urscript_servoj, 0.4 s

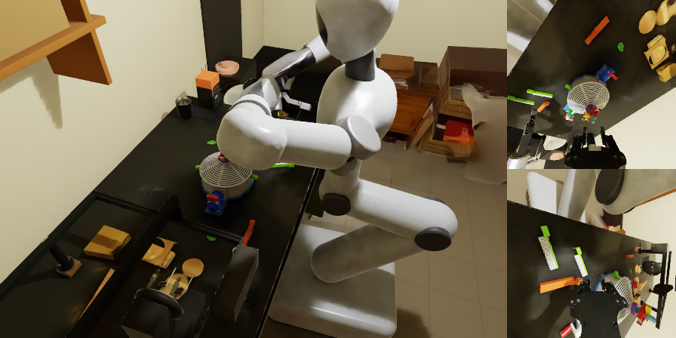R joints 78 71 -105 -105 -28 -60 22, 255 -161 103, -28 62 -73, 4 77 64, 24. L joints -125 38 117 -124 39 -40 -43, 367 53 257, 38 -21 -90, 73 67 15, 33. Camera 44 879 976, 21 -69 -69, -96 -29 0
servoj([1.3698, 1.2416, -1.8324, -1.8392, -0.4849, -1.0448, 0.3920]) # right
rq_move(168) # right
servoj([-2.1895, 0.6550, 2.0404, -2.1669, 0.6811, -0.6896, -0.7577]) # left
rq_move(132) # left

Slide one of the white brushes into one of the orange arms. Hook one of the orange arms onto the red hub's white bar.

servoj([1.5239, 1.1473, -2.0090, -1.9126, -0.2121, -1.0216, 0.8886]) # right
rq_move(167) # right
servoj([-2.1208, 0.7067, 2.0832, -2.2410, 0.4183, -0.3703, -1.0336]) # left
